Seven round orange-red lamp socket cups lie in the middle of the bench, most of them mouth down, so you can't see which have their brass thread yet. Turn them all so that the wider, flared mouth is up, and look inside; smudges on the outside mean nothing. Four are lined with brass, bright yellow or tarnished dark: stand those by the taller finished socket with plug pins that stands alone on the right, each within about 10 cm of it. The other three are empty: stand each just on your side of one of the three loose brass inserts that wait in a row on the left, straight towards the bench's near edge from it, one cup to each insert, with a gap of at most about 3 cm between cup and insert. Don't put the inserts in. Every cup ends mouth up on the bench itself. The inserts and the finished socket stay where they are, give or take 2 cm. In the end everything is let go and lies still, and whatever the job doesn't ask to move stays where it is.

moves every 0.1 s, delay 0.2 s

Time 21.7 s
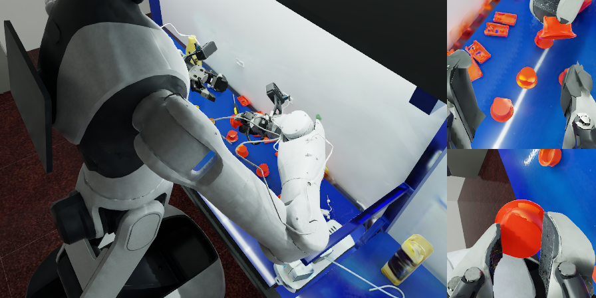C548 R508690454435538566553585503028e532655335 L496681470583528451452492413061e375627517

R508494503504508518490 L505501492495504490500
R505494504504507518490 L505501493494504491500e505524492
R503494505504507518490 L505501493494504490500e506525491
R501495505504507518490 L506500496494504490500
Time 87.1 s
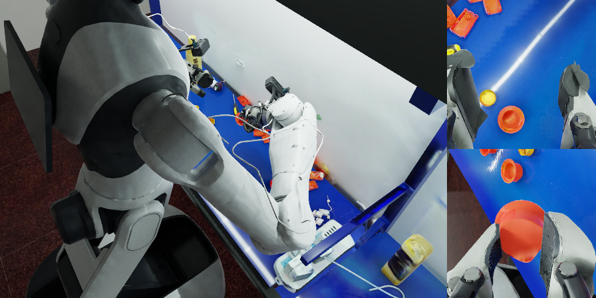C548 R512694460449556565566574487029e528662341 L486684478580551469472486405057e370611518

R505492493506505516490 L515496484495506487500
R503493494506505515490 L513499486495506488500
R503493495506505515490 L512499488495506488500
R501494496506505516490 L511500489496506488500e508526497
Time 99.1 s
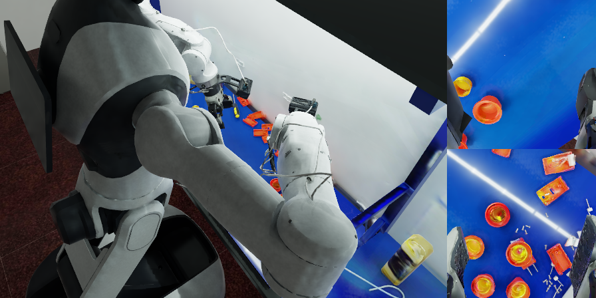C548 R549685416520581555595498468084e528607306 L497703469533594496488500401088e416636522

R496503500497497500509 L491496521500495499508
R495503500496497501509 L487494526500493499508
R494504500494497502506 L484493534500491500505
R497502500496498501500 L491495520500495500500
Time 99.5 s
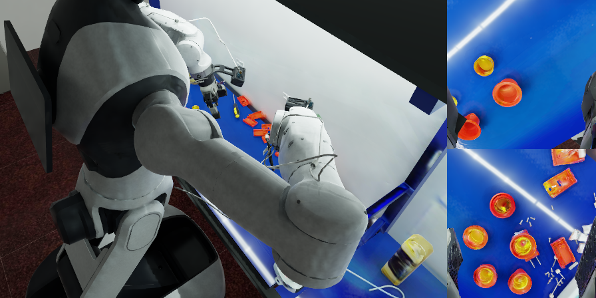C548 R547686415517584551596498472091e530603309 L493701477533594498496500400094e408633524

R497502499496498500509 L491494521500495500508
R495503499495497501509 L488492526500493500508
R495503500494496502507 L486491535501491499506
R498502500496498501500 L491494520500495499500
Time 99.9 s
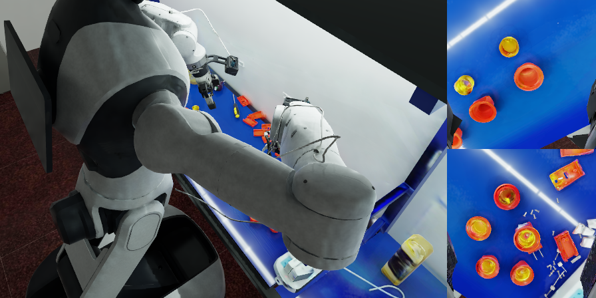C548 R545687415513588546597499475099e533598314 L488699487533594501506499400101e399628525

R499501500497498500510 L491493519500495500508
R497502500496497501509 L490491520500495500508
R497502500496497501506 L490490524501494500505
R498501500496498501500 L493492518500495500500
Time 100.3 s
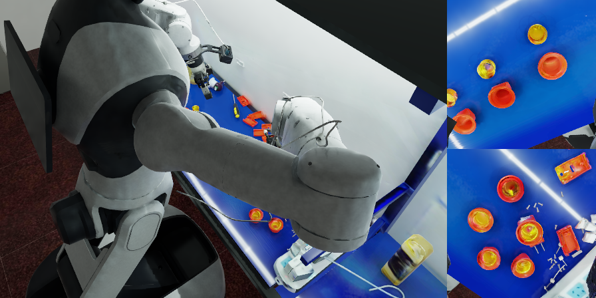C548 R543688415509591541598499479110e535594318 L482695498532594505516499401111e390623525

R498501500497499501500 L495493513500497499500
R499501500498498500509 L497492510501497499508
R499501499498498500509 L497492508501497500508
R499501500498499500506 L498492506500497500506
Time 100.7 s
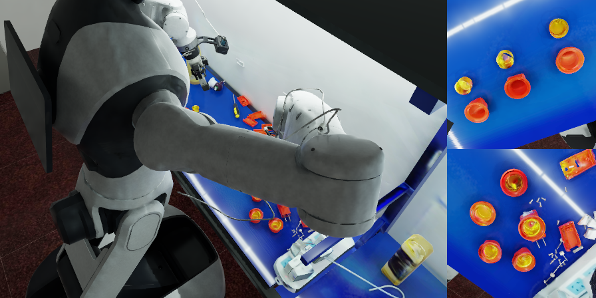C548 R542689415508592538598500481112e537592321 L480693503532594506521499402113e386620524

R499501500498499501500 L498493506
L499494505500498499500
R500501500498499500500 L499494504500498500500
R498501500 L499494505501497500500
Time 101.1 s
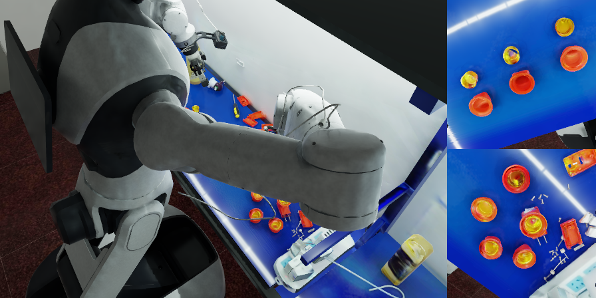C548 R542689415506593535598500483119e537591323 L479690505532594507525499403120e384618524

L499495504
L499497502
hold
hold
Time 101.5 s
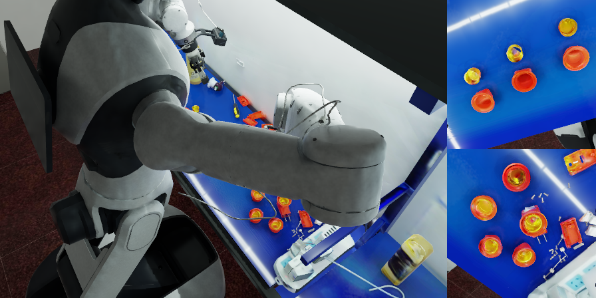C548 R542689415506594534599500483119e538591324 L479688506532594509527500404120e384617524

hold
hold
hold
hold
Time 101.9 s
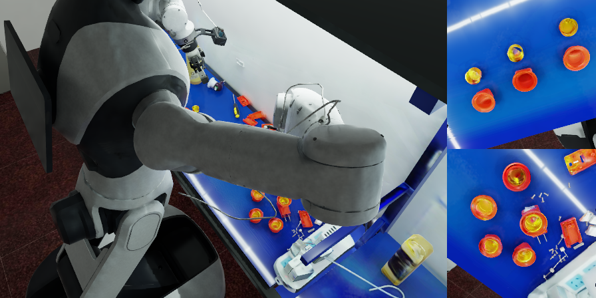C548 R541689415506594534599500483119e538590324 L478688507532594509527500404120e383617524

hold
hold
hold
hold
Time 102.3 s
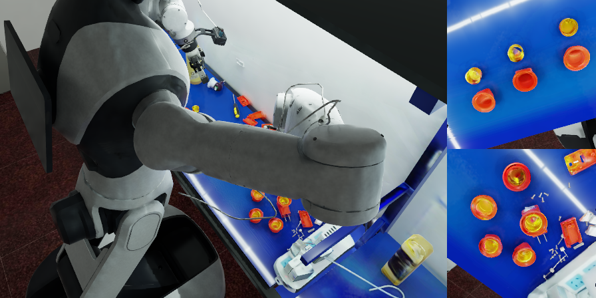C548 R541689415506594534599500483119e538590324 L478688507532594509527500404120e383617524

hold
hold
hold
hold
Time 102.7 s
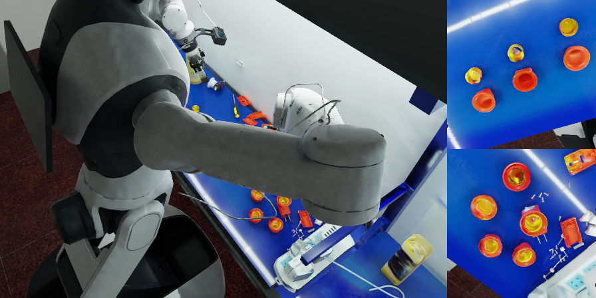C548 R541689415506594534599500483119e538590324 L478688507532594509527500404120e383617524

done
